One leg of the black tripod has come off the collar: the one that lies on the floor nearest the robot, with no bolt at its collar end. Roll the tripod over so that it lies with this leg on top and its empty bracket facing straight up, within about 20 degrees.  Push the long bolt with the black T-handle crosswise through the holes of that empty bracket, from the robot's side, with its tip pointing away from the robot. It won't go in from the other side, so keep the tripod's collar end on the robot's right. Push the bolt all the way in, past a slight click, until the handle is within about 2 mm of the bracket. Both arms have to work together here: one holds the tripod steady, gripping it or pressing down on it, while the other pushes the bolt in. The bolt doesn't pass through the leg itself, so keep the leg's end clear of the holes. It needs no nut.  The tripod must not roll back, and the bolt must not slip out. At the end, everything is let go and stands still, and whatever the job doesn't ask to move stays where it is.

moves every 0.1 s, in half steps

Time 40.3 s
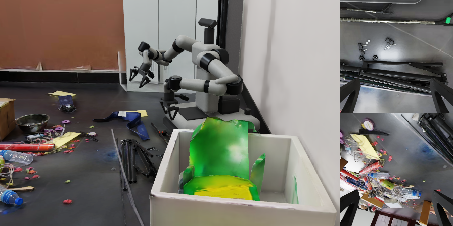C521 R445638734449583481571529436089e491612816 L498665666500600505537505407089e577610632

R502514494496520494500
R505526491491538490500
R510544489488558485491
R514556484484572479491e510516502
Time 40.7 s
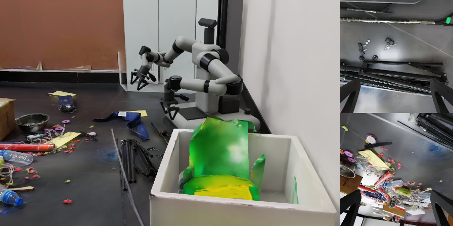C521 R445644732451587491548518414083e492615816 L498665666500600505537505407089e577610632

R520562480483576477490e506504500
R513552483484576479495
R511548483483576481492
R511548481483576481495
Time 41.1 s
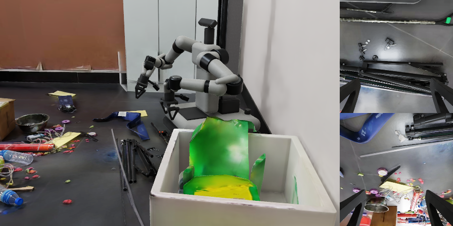C521 R449657728465594502495500400072e493617814 L498665666500600505537505407089e577610632

R509550482484576479491e485490477
R506548483484576479494
R503544480483576481491
R510548474482576480495e485516458
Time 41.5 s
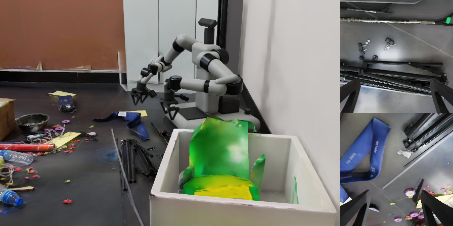C521 R451669724483598505442494419061e491619808 L498665666500600505537505407089e577610632

R513550475482576479492
R510548474482576480494
R514560469478568485492e506544460
R521576467476560491495
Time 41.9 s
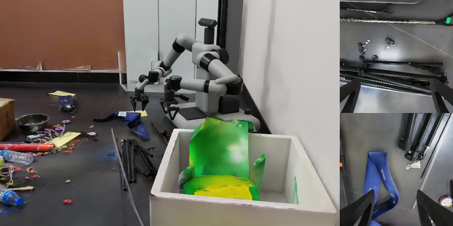C521 R451679719494600496408492461051e492627800 L498665666500600505537505407089e577610632

R525594462465530521495
R523604455458504551500
R537618458457494559500
R538624461457494559500
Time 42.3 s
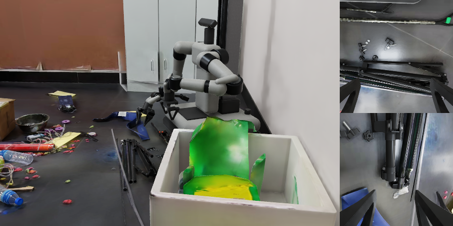C521 R454699709459585467418449473047e511645800 L498665666500600505537505407089e577610632

R516606468471498538500
R500586466483498517500
R476544466490500509500
R471522474493502506500
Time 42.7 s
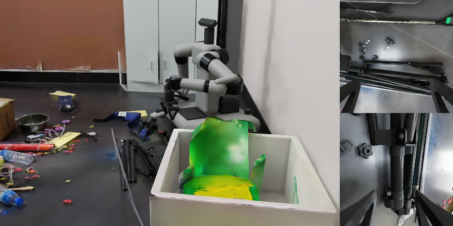C521 R454715704447574459426436479047e523654795 L498665666500600505537505407089e577610632

R489510483
R494500493
R494494500
R496494499
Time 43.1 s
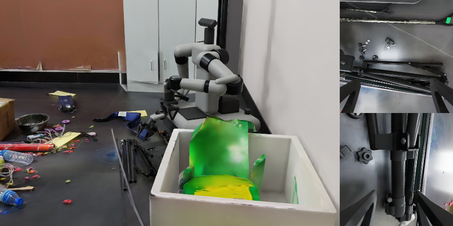C521 R453716703447574458426436479047e523655793 L498665666500600505537505407089e577610632

R496496499
R496496499
R496496499
R496496499
R497494497
R497494497
R497496497
R496496499
R497494497
R486504493497500503500
R474512488495500507500
R469524485496500505500
R470526478
